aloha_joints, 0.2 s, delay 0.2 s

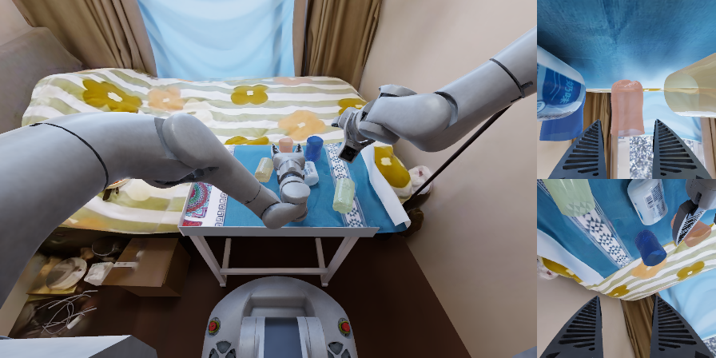R joints 73 -35 -156 -133 -26 -54 42, 621 -222 198, 75 -15 -64, 38 90 24, 87. L joints -24 -5 146 -73 67 53 -67, 679 -31 78, 96 1 -28, -1 100 0, 86. Base. Head 0 51. Camera 47 25 631, 65 1 -76, 1 -100 -1
[-0.414, -0.090, 2.557, -1.280, 1.165, 0.928, -1.176, 0.72, 1.273, -0.609, -2.730, -2.323, -0.455, -0.950, 0.737, 0.72, 0.000, 0.000, 0.000, 0.000, 0.883]

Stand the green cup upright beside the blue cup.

[-0.478, -0.086, 2.575, -1.392, 1.194, 0.964, -1.254, 0.73, 1.243, -0.707, -2.674, -2.341, -0.405, -0.976, 0.707, 0.73, 0.000, 0.000, 0.000, 0.000, 0.882]
